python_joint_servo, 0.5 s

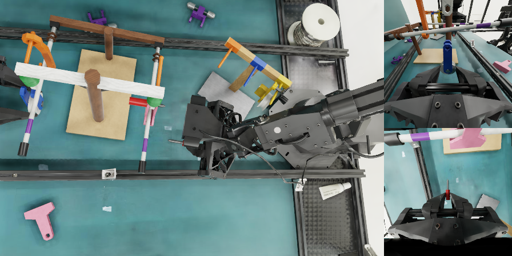R joints 15 -10 53 -23 26 45, -46 -166 57, 7 42 -90, 98 -18 -1, 12. L joints 28 26 76 34 -87 7, 35 160 49, -11 -97 -21, -99 12 0, 42. Camera -171 -3 758, 22 -22 -95, -3 -97 22
right.servo_j([0.270, -0.179, 0.929, -0.394, 0.448, 0.790])
right.gripper.move(0.012)
left.servo_j([0.488, 0.448, 1.326, 0.598, -1.510, 0.124])
left.gripper.move(0.042)

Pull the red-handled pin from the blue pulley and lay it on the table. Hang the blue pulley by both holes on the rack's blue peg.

right.servo_j([0.259, -0.075, 0.955, -0.470, 0.355, 0.867])
right.gripper.move(0.000)
left.servo_j([0.488, 0.448, 1.330, 0.597, -1.510, 0.124])
left.gripper.move(0.033)
